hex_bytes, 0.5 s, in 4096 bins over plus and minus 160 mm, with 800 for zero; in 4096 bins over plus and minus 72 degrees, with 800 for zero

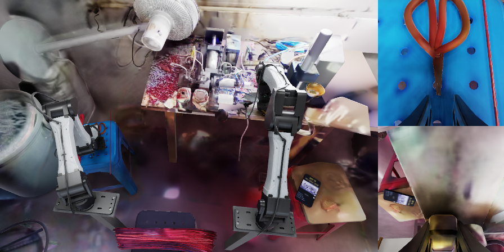R 375 819 636, 32 94 -6, 19 0 98, 27. L -459 1090 611, -12 81 58, 98 1 20, 24. Camera 838, 2 83 56, 100 -3 0

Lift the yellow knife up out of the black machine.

7946F77438487FE894FFF95F7FB67580B80B803C05
